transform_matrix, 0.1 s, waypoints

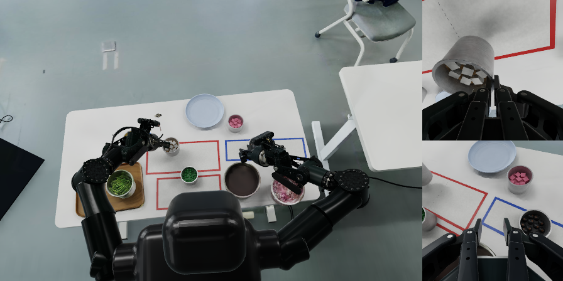R 414 -204 178, 54 35 -77, 43 -90 -11, 35. L 497 155 117, 35 -25 -90, 35 93 -12, 6. Camera -36 -47 1313, 40 -1 -91, -7 -100 -2
right matrix: 0.726 0.426 0.540 0.414 0.267 -0.898 0.349 -0.204 0.634 -0.109 -0.766 0.178; gripper: 0.035
left matrix: -0.869 0.349 0.351 0.497 0.275 0.930 -0.246 0.155 -0.412 -0.117 -0.904 0.117; gripper: 0.006

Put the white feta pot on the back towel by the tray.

right matrix: 0.726 0.424 0.541 0.413 0.265 -0.899 0.349 -0.205 0.635 -0.109 -0.765 0.177; gripper: 0.036
left matrix: -0.875 0.332 0.351 0.492 0.260 0.936 -0.236 0.206 -0.407 -0.115 -0.906 0.106; gripper: 0.000
